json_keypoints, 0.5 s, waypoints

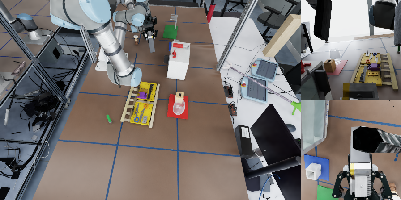R 332 64 329, 13 44 -89, -98 -10 -20, 64. L 350 44 221, 20 -92 -32, -98 -17 -14, 43. Camera 422 -1125 1014, -3 57 -82, 100 8 1
{"right": {"points": [315.9, 10.8, 435.7, 373.0, 67.7, 337.4, 291.1, 59.4, 320.9]}, "left": {"points": [325.6, 155.1, 260.1, 318.9, 38.9, 217.1, 380.6, 49.4, 225.7]}}

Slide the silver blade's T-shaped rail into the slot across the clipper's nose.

{"right": {"points": [322.6, 31.8, 379.3, 381.1, 88.4, 281.6, 299.2, 80.7, 264.3]}, "left": {"points": [325.7, 154.9, 260.1, 338.7, 42.1, 219.8, 361.0, 45.8, 222.9]}}
